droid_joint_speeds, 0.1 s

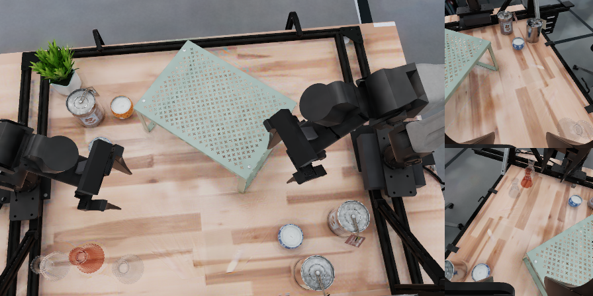R joints 6 70 65 -40 -12 -14, -54 -148 267, -27 66 -70, 91 41 3, 74. L joints -17 57 47 -30 0 0, -76 184 199, -21 -74 -63, -96 27 0, 74. Camera -267 -17 993, 32 -2 -95, -5 -100 0

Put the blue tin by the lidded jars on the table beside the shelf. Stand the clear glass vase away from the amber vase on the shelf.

[0.14, 0.39, -0.13, -0.07, -0.52, -1.19, 0.00, -0.78, -0.12, -0.70, 0.81, 0.04, 0.02, 0.07]
